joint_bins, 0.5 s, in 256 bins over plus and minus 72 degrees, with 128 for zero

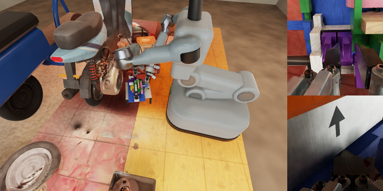R joints -15 40 -80 90 -73 10 12, 291 -50 113, 8 74 -66, -23 66 71, 0. L joints -13 -83 80 -83 10 11 67, 383 -74 204, 0 1 -100, -34 94 0, 18. Camera 63 880 1126, 16 -63 -76, -97 -25 0

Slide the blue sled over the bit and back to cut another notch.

128 125 127 130 127 128 129 0 130 129 126 128 130 127 130 31
